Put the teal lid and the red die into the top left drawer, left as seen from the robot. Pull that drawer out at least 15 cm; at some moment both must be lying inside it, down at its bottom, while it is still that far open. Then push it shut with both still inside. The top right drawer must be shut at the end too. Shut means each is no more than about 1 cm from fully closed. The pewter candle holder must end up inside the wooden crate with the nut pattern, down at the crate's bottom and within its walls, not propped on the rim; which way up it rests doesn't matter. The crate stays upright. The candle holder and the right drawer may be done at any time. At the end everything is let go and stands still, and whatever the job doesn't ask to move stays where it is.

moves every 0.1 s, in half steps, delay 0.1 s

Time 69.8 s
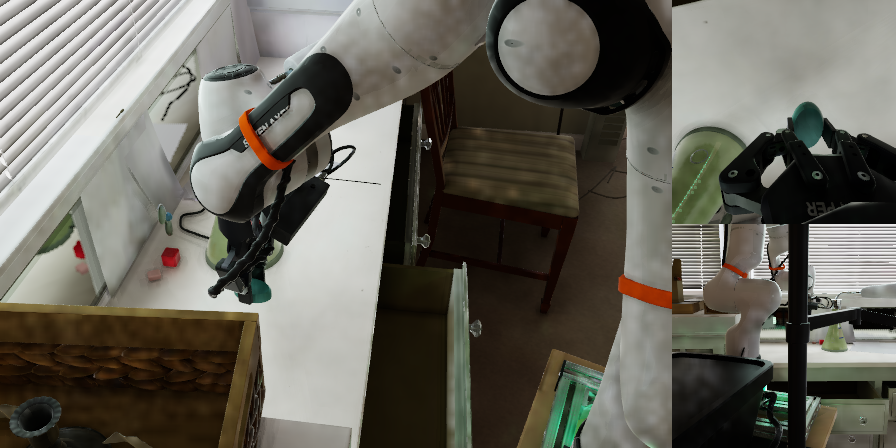C537 R468670433501600493464493407040e547539378

R575480515497500505490
R585482515495500505490
R569482512497500507490
R572480509497500507490
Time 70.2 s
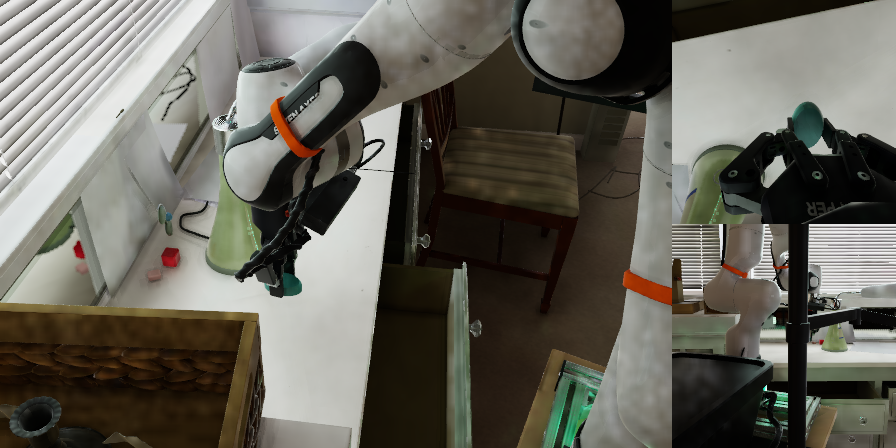C537 R479670436501600491465492407040e552537378

R576480509497500507490
R586482507495500507490
R568482506497500507490
R571482503497500507490
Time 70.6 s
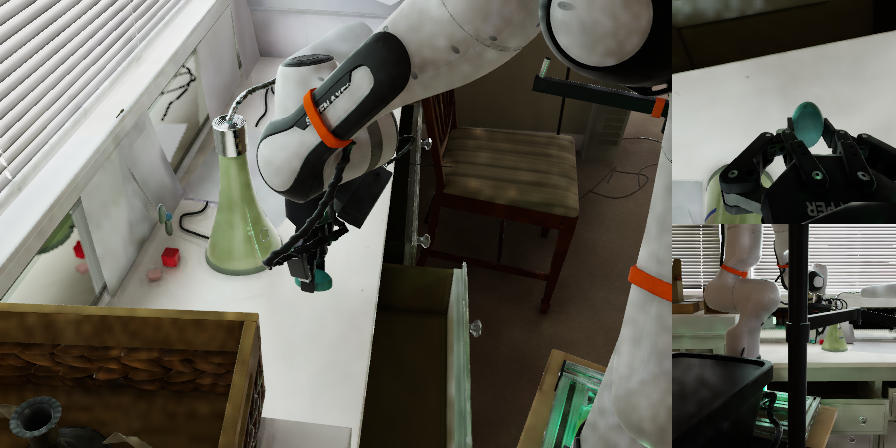C537 R491670438501599489466490406040e558535377

R575480503497500507490
R585482503495500507490
R569482502497500507490
R573482501497500507490
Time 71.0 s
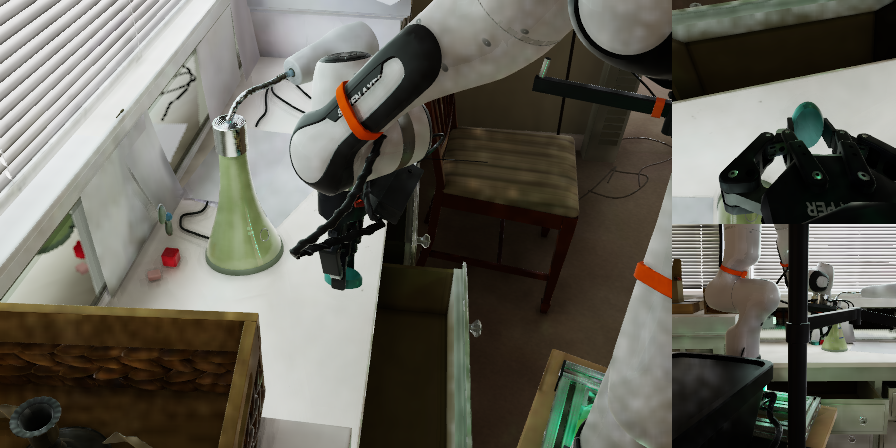C537 R503670440500599487467488406040e564533376

R575482499497500505490
R587484499497500505490
R571482501
R573494499497498505490
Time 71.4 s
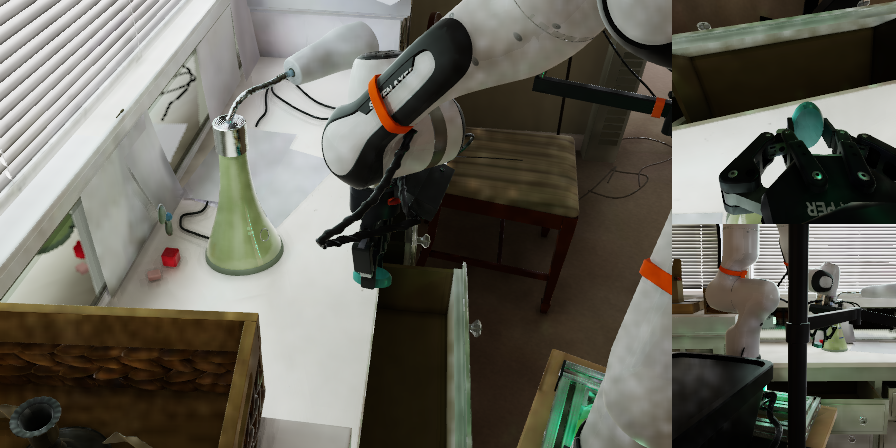C537 R514671440499599485468485407040e569532374

R576504496
R585516497496496503490
R567510500
R552528498500508502490
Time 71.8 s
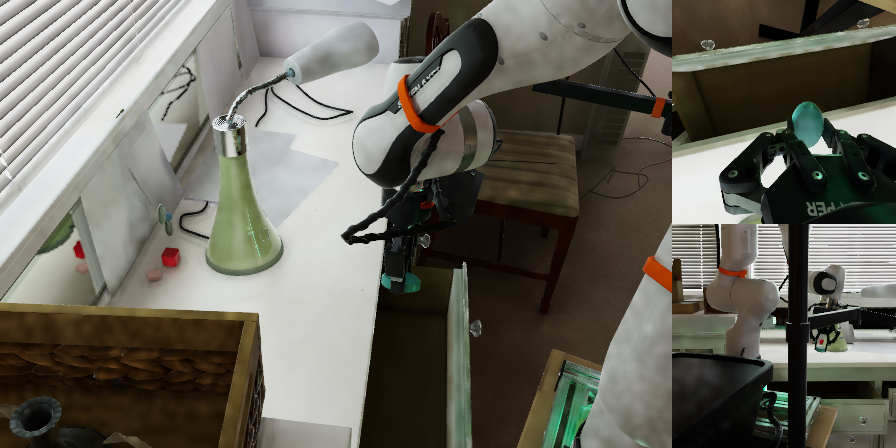C537 R525674439499598482469482407040e572531374

R540544494502518500490
R537564490502526498490
R525552494500524498490
R516564496499526496490
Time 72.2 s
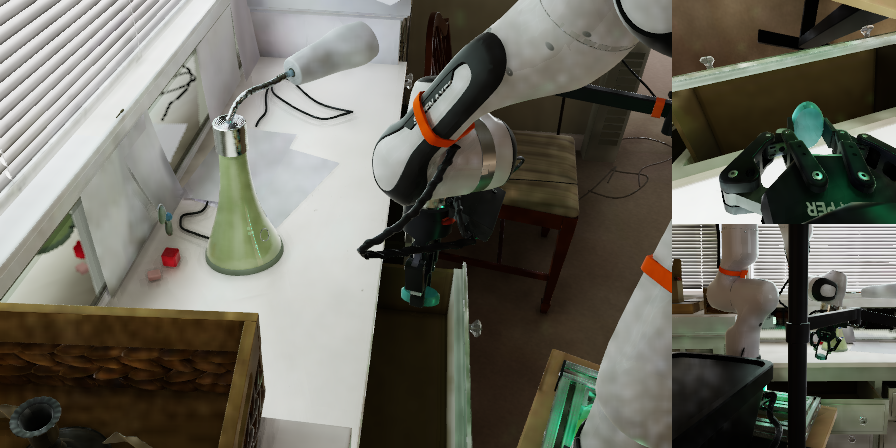C537 R532681437498598482463483409040e571532376

R504572497499528496490
R497586494501530496490
R493570497501524496490
R491576495501522496490
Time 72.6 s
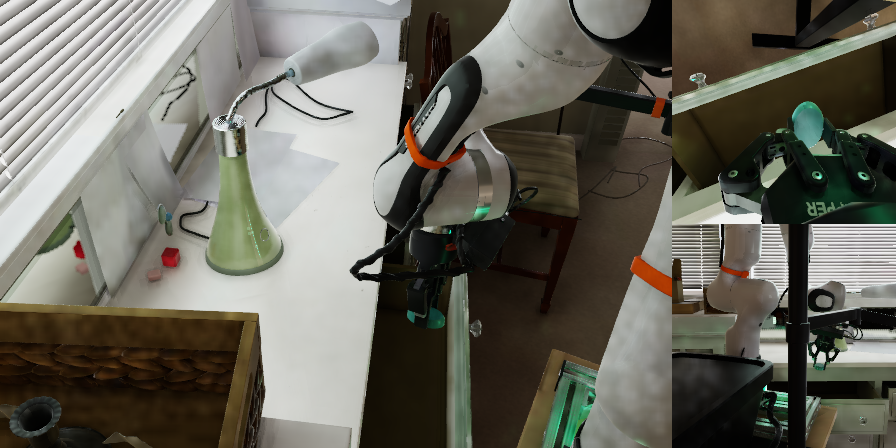C537 R533692435498598482452483414040e564535381

R489580496499524496490
R489590496499526496490
R490572502499520496490
R492578511502512498490
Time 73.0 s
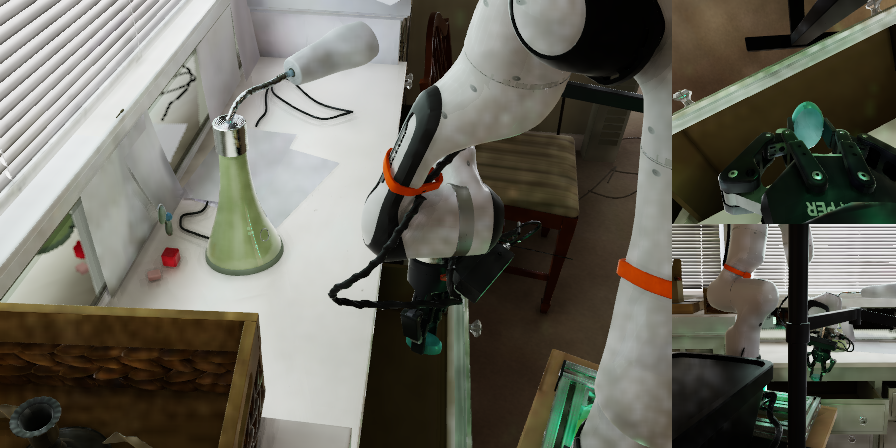C537 R533703431498598482442484420040e555540388

R489584518502508500490
R489594520502508500490
R491578520500506500490
R489584522
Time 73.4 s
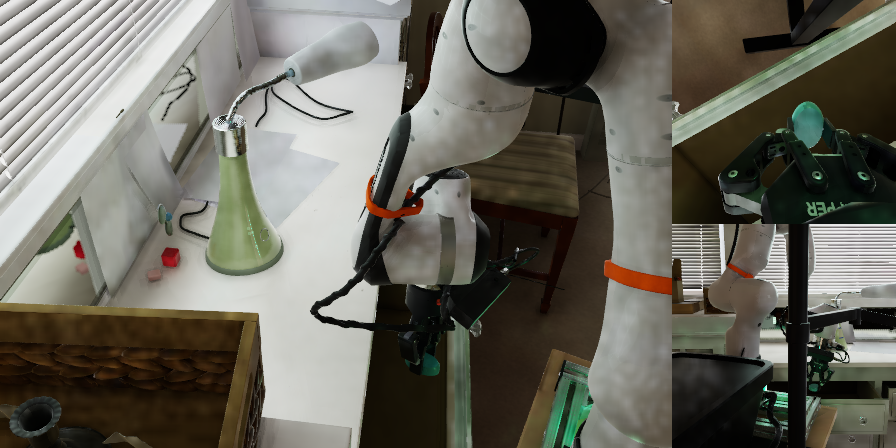C537 R533714430499598482440485421040e548547396

R487588522
R485598522
R487582522
R489582522
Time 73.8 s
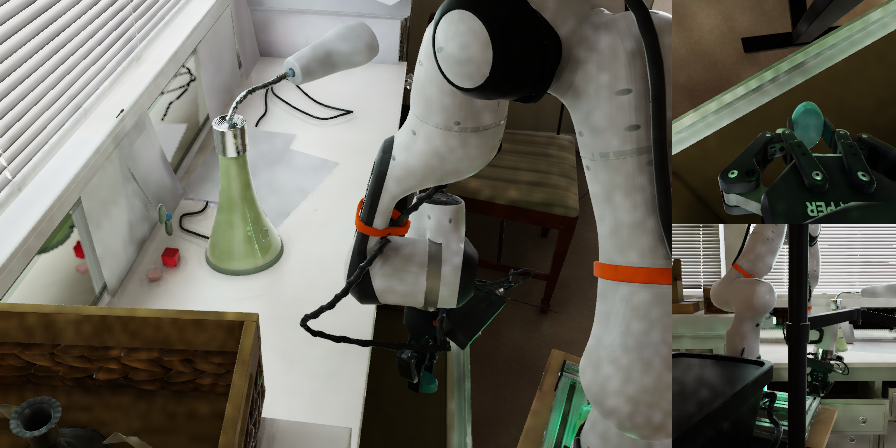C537 R533726430499598482440485421040e544556406

R487576522
R485570522
R487562522
R487554520
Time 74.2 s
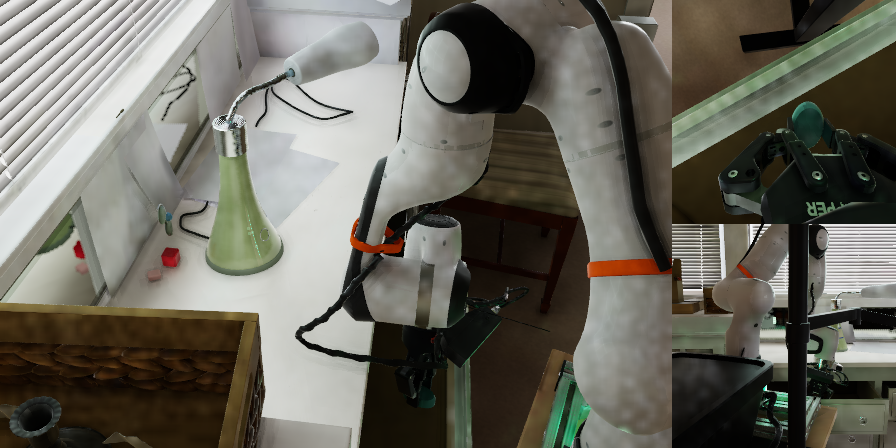C537 R533735430499598482440485421040e542565413

R489546520
R489534520
R489528520
R489524520
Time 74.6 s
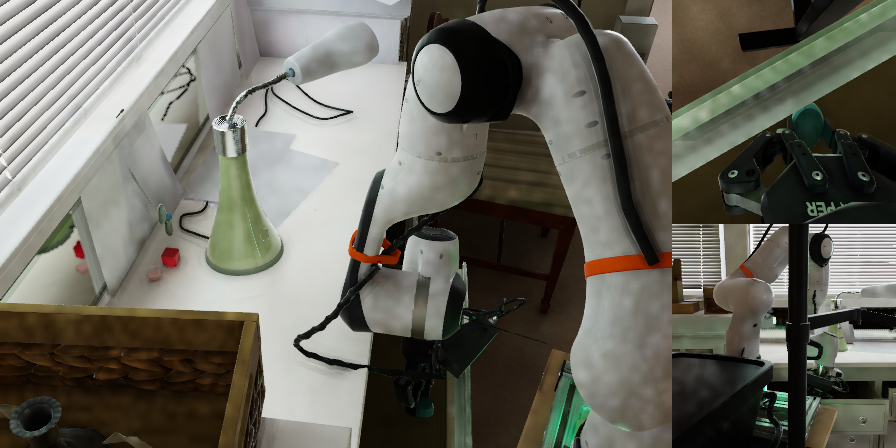C537 R533740431499598481440484421040e542570417

R489524520
R491526520
R491526520
R493520519
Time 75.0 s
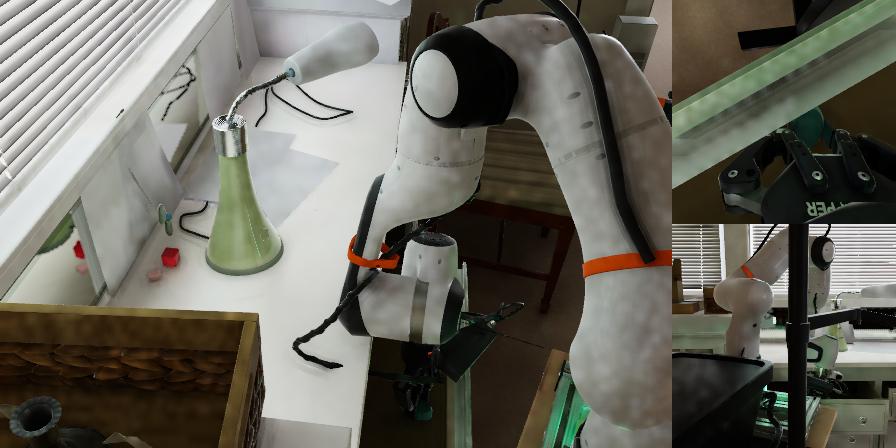C537 R533743431499598481440484421040e542572419

R491514520
R491508518
R491506518
R491504518502504502522
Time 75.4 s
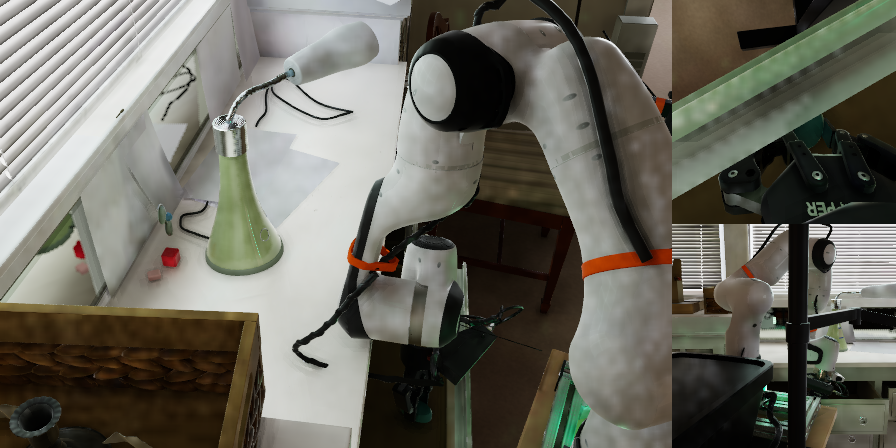C537 R533744431499598481440484422040e542574420

R493504517502504502522
R493504517502504502522
R493504517502504502514
R493504517502504502505
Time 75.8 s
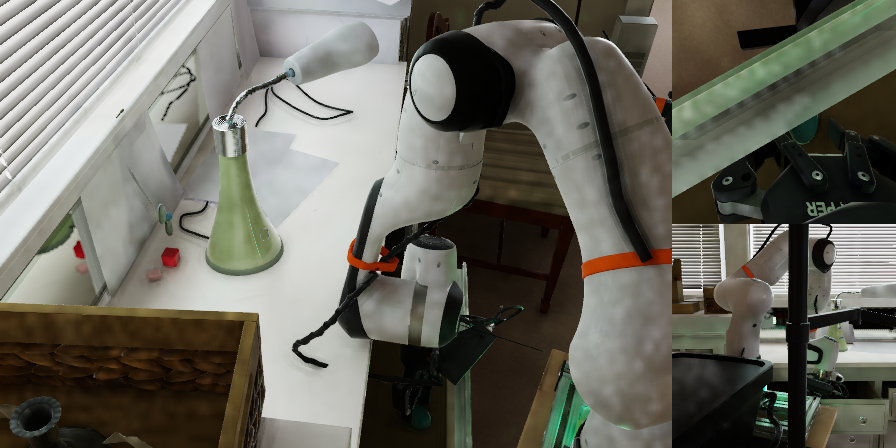C537 R533744431499598481440484422062e542574420

R493504517
R494504515
R495504509
R499504504
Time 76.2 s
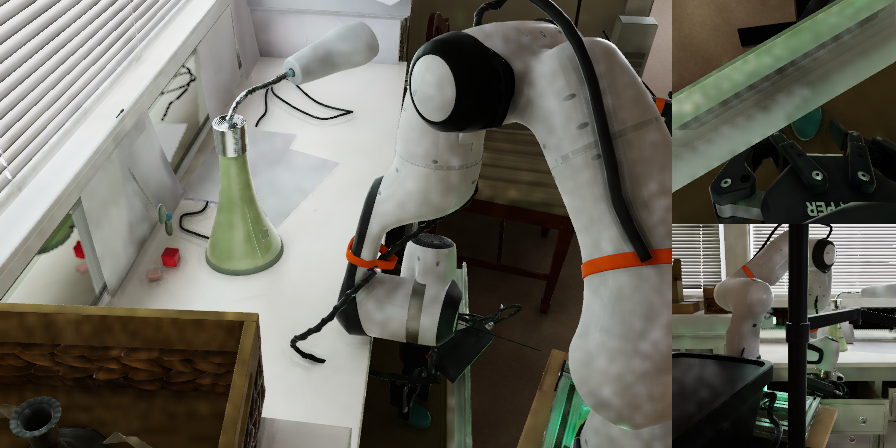C537 R532744433498598482439485422062e542574420

hold
hold
hold
hold
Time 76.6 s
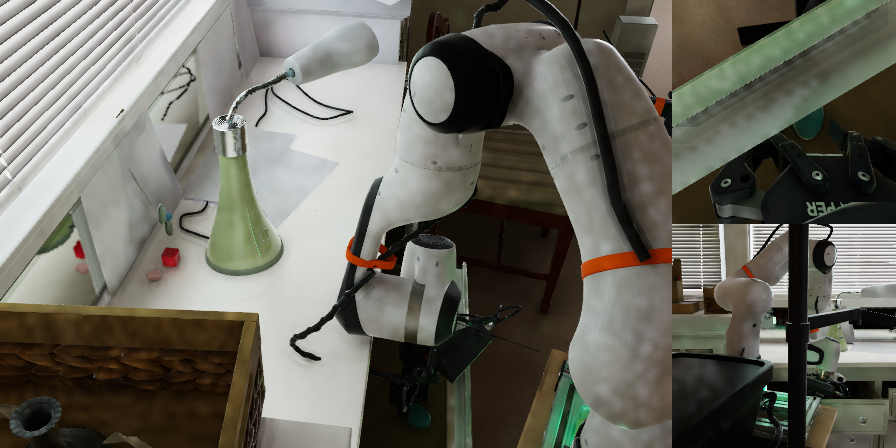C537 R532745433498598483439485422062e542573419

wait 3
R500452500
R500406500
R500360498
R500326490
R499354480
R501350469498506500500
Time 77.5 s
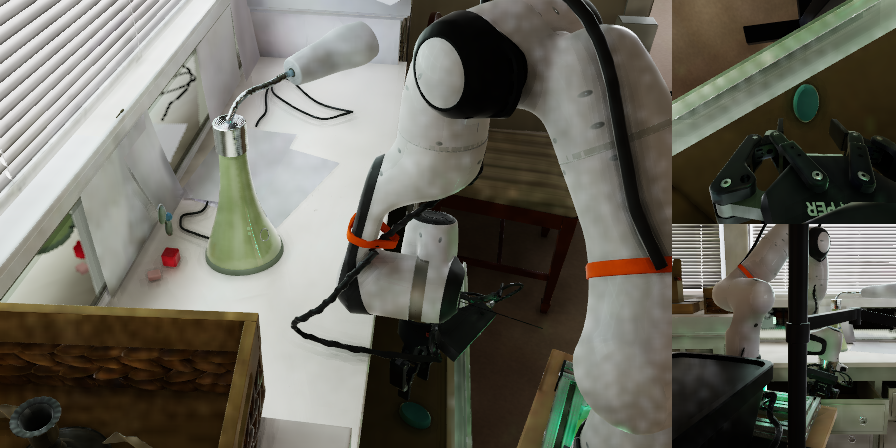C537 R531729437497599485440486422062e543561410

R509348464498510500500
R513338464502518502500
R511324464505524503500
R506364459501520504500
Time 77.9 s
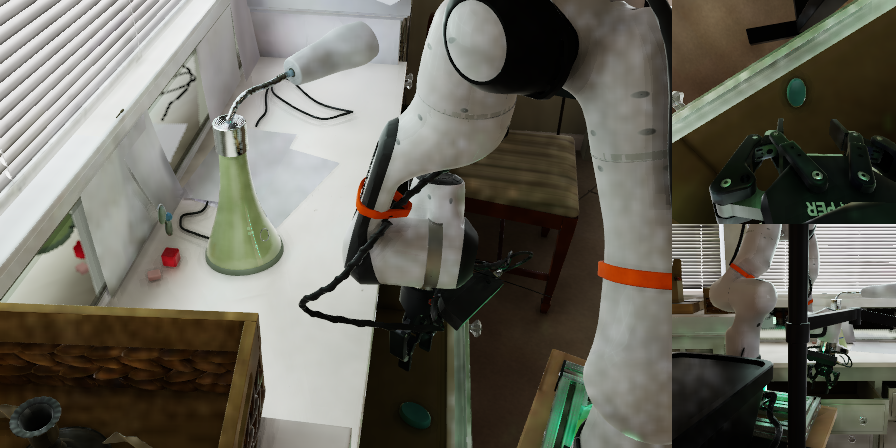C537 R531710438496599489435489425062e549546396

R503362453501522508500
R503358453503524508500
R489346457507530507500
R473336456508536511500
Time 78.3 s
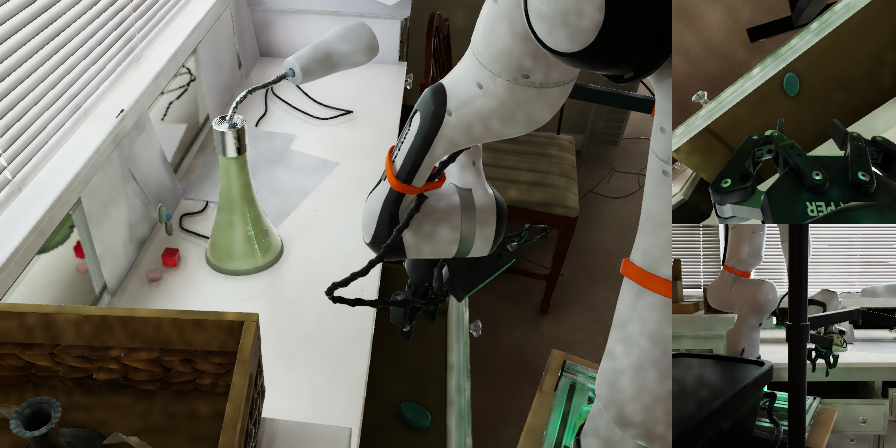C537 R530692438494600495428492431062e563535380

R439348457510540515489
R415366462512542514489
R408408470510536511491
R412446477507530505500
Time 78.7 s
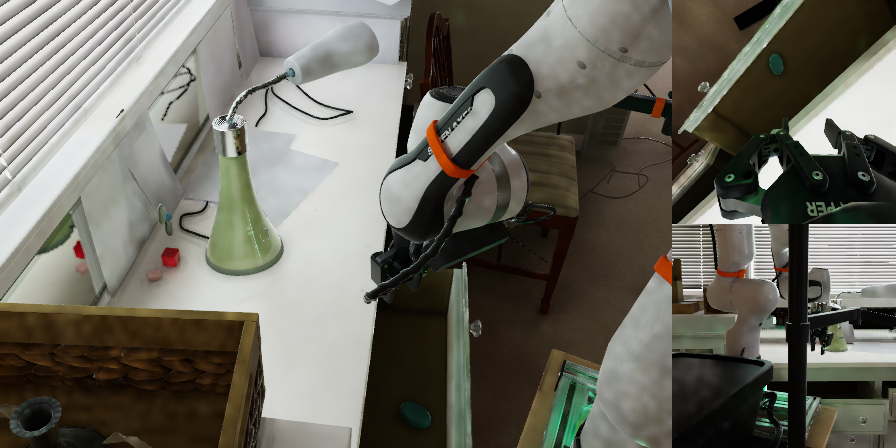C537 R517671436484599505417490445051e578530367

R419474486506526501500
R445490494504520499500
R438500503506520499500
R431506511506520499500
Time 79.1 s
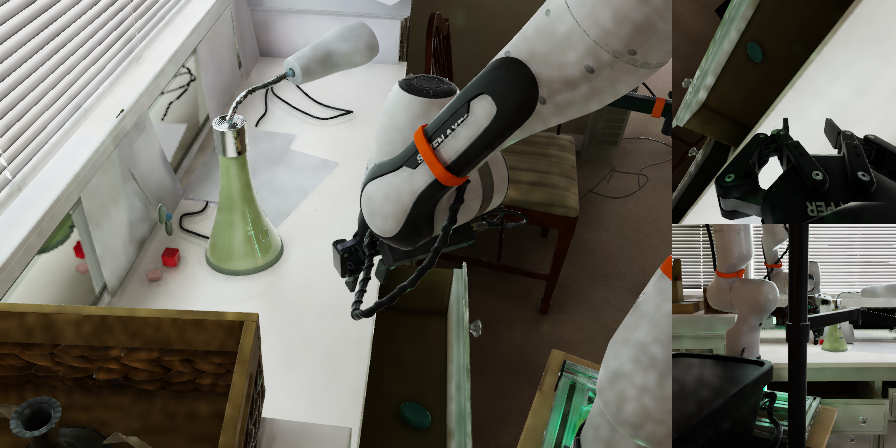C537 R506667434482598510412489454050e577530364

R417510513506520499500
R435512510504516499500
R431512513504516499500
R425512515506518499500
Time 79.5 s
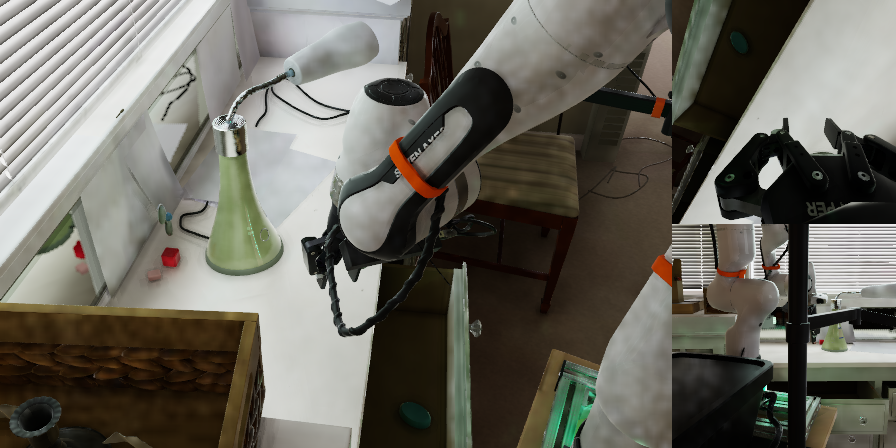C537 R495667435482597514409488460050e571530367

R412510518508520501500
R431510513506516499500
R427512513506518499500
R423512514506518501500
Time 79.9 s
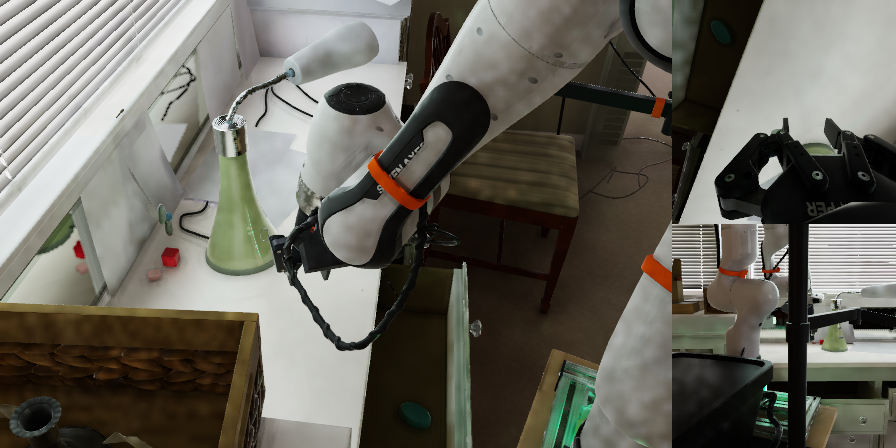C537 R484667436482597519407489466050e565532371

R411508516508520501500
R429510509504516501500
R423512510506518501500
R419512510506518501500
